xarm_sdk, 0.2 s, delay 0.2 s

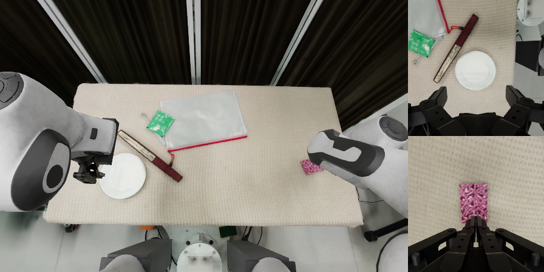R 396 -448 86, 1 1 -100, -96 -27 -1, 1. L 337 249 317, 3 1 -100, -100 2 -3, 85. Camera 187 -7 874, 36 -1 -93, 2 -100 1
right.set_servo_cartesian([396.2, -447.6, 85.9, -179.5, 0.2, -74.2])
right.set_gripper_position(14)
left.set_servo_cartesian([337.2, 249.0, 317.4, -178.3, 0.6, -91.4])
left.set_gripper_position(849)

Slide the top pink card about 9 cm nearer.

right.set_servo_cartesian([404.3, -459.8, 51.6, -180.1, -0.1, -73.1])
right.set_gripper_position(3)
